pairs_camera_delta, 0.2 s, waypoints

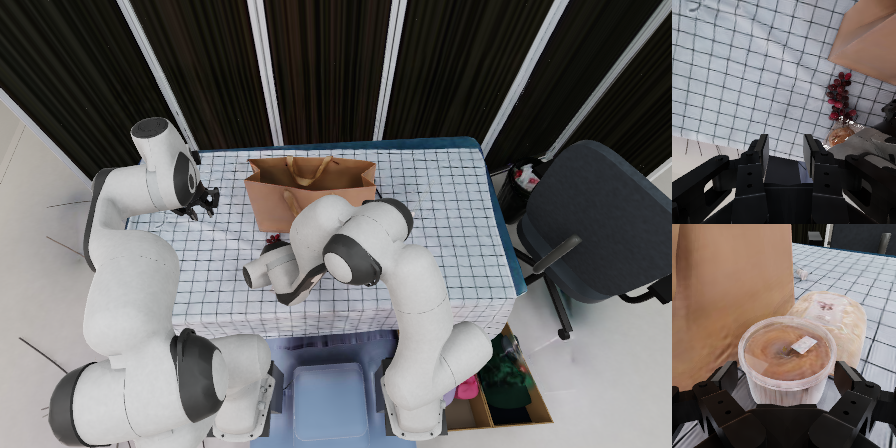R -13 83 1302, 74 -22 63, 55 73 -40, 85. L -359 -28 1013, -1 48 88, 96 -25 14, 32. Camera 1227, 0 -48 -88

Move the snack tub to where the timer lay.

R: position x=+10 y=+4 z=+15 rotation rx=-0.7 ry=-1.1 rz=+0.5 grip=+1 | L: position x=+0 y=+0 z=+0 grip=+1
